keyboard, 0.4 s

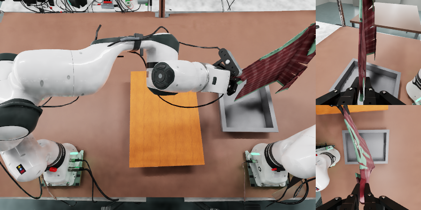R 463 385 399, 14 99 1, 0 -1 100, 11. L 279 614 331, 78 56 28, 33 0 -94, 13. Camera 1038, -1 94 35, 100 1 0

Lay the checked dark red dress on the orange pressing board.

R> x11 L> x13
